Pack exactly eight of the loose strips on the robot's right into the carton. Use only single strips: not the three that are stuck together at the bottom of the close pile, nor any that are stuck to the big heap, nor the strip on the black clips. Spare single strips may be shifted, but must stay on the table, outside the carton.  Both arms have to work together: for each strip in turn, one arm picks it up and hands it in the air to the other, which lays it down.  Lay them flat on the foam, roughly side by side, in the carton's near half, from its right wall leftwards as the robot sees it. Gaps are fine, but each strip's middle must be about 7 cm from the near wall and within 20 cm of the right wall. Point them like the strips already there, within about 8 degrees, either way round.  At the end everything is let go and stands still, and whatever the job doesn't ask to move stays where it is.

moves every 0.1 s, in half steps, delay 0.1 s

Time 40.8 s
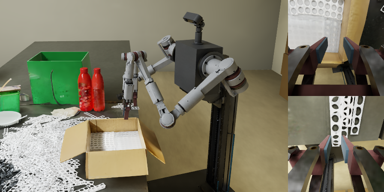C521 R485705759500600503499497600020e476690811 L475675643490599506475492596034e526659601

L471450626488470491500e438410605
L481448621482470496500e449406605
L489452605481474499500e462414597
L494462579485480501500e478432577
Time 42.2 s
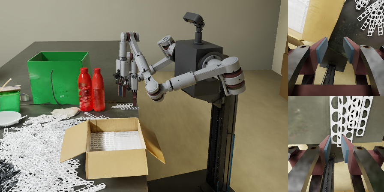C521 R484703752499600500494500600020e476689804 L469661678496599488445507583034e512633631

R495450353477468511500e510484380
R503438341478466513500e519476368
R512430340477464515500e528470366
R519426349479464516500e538468373
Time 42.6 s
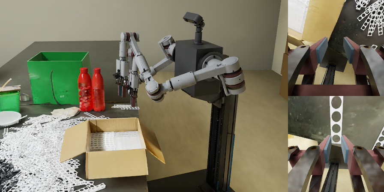C521 R482692720491598482469515594020e479685780 L469661678496599488445507583034e512633631

R526430367484466515500e542466386
R530438390488472515500e540468404
R527452421491478512500e535472430
R517470453495486507500e521484461
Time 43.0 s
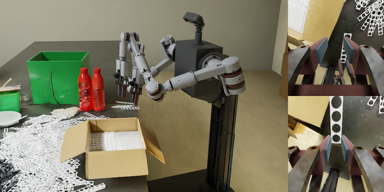C521 R487678693486594468446519582020e486679758 L469661678496599488445507583034e512633631

R509488482e508494484
hold
hold
hold
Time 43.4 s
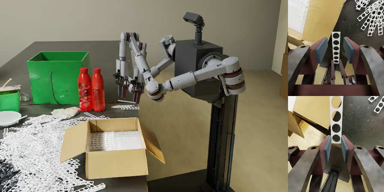C521 R488675689485593467442520579020e489677753 L469661678496599488445507583034e512634631

hold
L498512499
L497522497502500501500
L495526496
L495526496
L498524495502502501500
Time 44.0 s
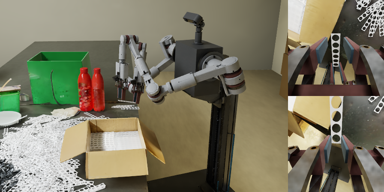C521 R488675689485593467442520579020e489677753 L468665677495599489445507583034e512636629

L498520495
L499512497
L500504500500500500484
L500502500500500500484
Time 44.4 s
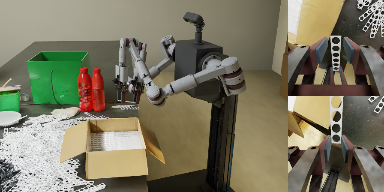C521 R488675689485593467442519579020e489677753 L468668676495599490446506584031e513639628

L500502500500500500490
hold
hold
hold
R501498503500500500514
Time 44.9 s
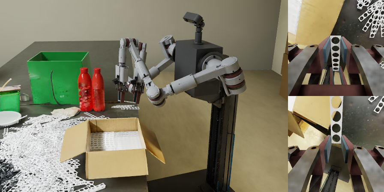C521 R488675689485593467443519579020e489677753 L468668676495599490445506584020e513639628

R503496503500500500512
R505494504500500500508e490494503 L500498500
R506492507e490492503 Le501508509
R505490508 Le501508509
